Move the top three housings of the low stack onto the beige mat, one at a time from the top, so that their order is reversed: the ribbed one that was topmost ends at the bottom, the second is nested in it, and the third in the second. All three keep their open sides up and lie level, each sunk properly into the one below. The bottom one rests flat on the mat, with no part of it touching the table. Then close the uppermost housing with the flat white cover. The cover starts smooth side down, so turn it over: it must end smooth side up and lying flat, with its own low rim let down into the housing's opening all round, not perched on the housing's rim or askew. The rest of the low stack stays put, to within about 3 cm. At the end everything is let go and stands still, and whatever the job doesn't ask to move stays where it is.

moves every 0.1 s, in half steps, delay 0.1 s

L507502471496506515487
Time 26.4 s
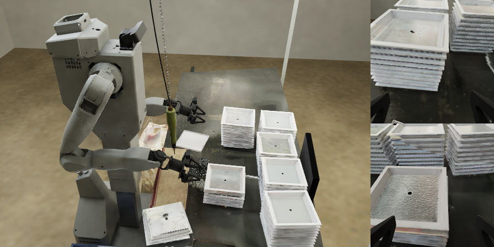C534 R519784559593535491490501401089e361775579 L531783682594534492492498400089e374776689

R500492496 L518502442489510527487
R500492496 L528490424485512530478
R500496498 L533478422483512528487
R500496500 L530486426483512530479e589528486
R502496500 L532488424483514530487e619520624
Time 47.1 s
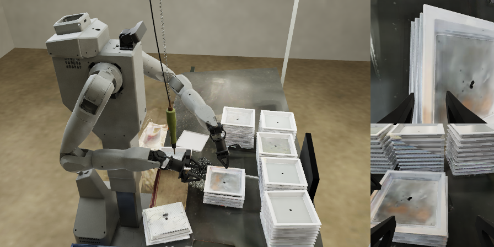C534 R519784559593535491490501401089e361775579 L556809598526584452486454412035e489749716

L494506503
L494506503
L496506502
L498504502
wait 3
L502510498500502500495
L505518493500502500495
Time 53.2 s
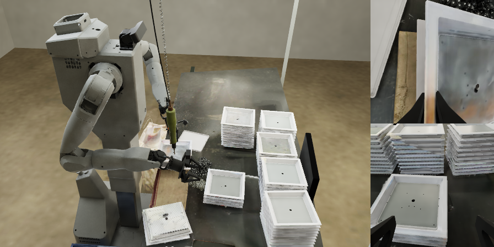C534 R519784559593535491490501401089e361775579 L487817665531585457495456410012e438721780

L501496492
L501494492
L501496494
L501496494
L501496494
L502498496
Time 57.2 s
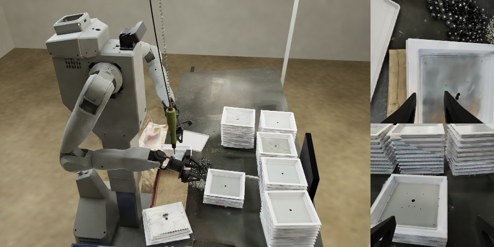C534 R519784559593535491490501401089e361775579 L495815660529584455494455411031e442725776

L558480443
L558482445498504498500e530548460
L556484443e529550456
L554484442
L542492443500504502500
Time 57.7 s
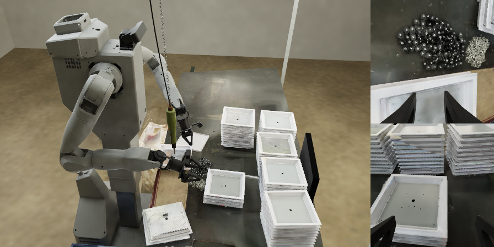C534 R519784559593535491490501401089e361775579 L510810648530583454491454412031e450736767

L550486442
L558480441
L560478441498502498500
L556480441498504498505
L556480441498504500505
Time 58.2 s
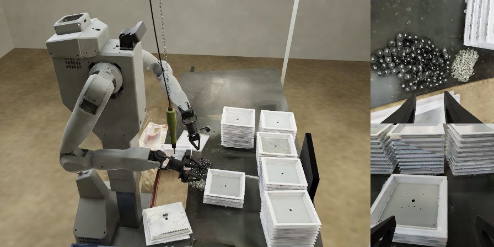C534 R519784559593535491490501401089e361775579 L520809635528584454489455411032e459744756

L556480443
L558478443
L556478441498502498500
L554480442500504498500
L554480442
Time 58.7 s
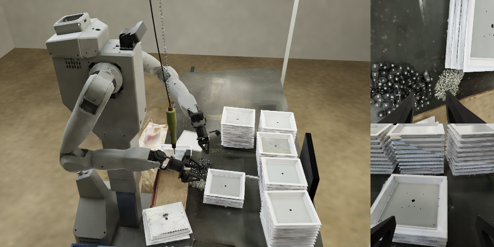C534 R519784559593535491490501401089e361775579 L534805622527584453487455412035e470748743

L556480441498504498500
L556480441e552496444
L554480444e552492446
L538482464
L530486464500502500500
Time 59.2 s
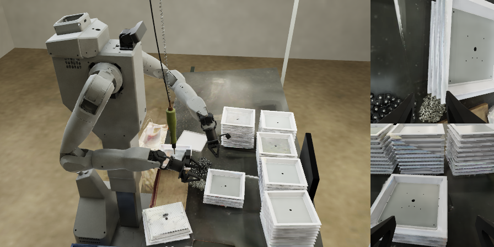C534 R519784559593535491490501401089e361775579 L546802611527584453486455412035e480749732

L528494465
L533498468500502500500
L519492472
L510502481
L506514485e513494489
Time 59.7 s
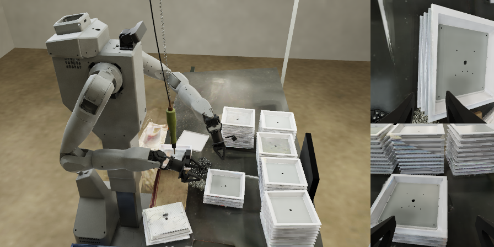C534 R519784559593535491490501401089e361775579 L552801605526584452485454412035e484749725

L507518487e515492488
L507514489
L513504489
L511504489
L509508489
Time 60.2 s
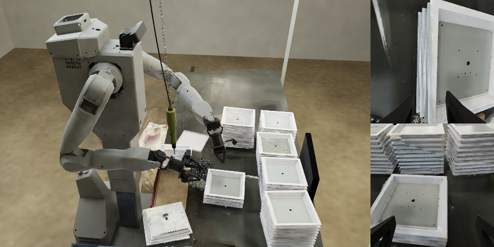C534 R519784559593535491490501401089e361775579 L552806603525584452485455412035e486749723

L507508489
L505504491
L501500494
L500498496
hold
